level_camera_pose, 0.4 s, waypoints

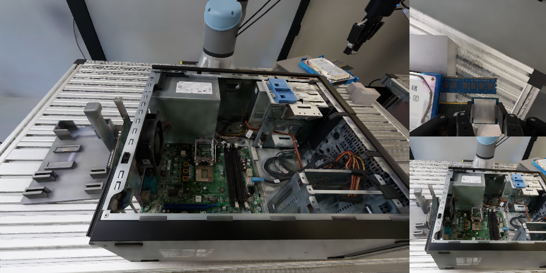R 561 247 671, 0 100 0, 89 0 46, 38. Camera 385, 5 75 65, 100 -7 0
R640562418500600500589500546038

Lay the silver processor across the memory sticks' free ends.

R640566418500600500590500544000
